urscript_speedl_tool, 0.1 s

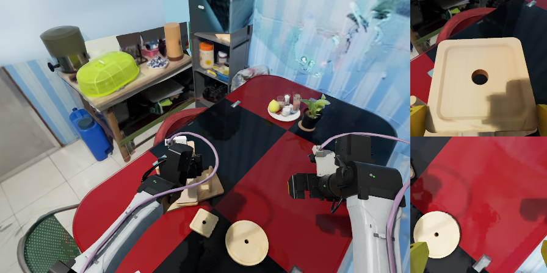R 287 552 315, -1 89 46, 100 2 -3, 94. L -98 591 457, -2 53 85, 100 -4 4, 85. Camera 852, -2 72 69, 100 3 0

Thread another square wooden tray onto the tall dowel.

speedl(in_tool([0.000, 0.000, 0.000, 0.00, 0.00, 0.00]), a=5) # right
rq_move(0) # right
speedl(in_tool([-0.010, -0.005, -0.005, 0.00, 0.00, 0.00]), a=5) # left
rq_move(137) # left
